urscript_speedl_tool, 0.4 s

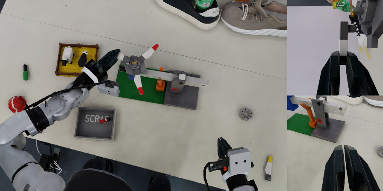R 205 798 116, -18 36 91, 98 1 19, 3. L -74 765 356, 70 1 72, -1 100 0, 8. Camera 947, 0 96 29, 100 0 0

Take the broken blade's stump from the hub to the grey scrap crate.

speedl(in_tool([0.000, 0.000, 0.000, 0.00, 0.00, 0.00]), a=5) # right
rq_move(246) # right
speedl(in_tool([0.002, -0.038, -0.020, -0.31, 0.34, 0.35]), a=5) # left
rq_move(255) # left
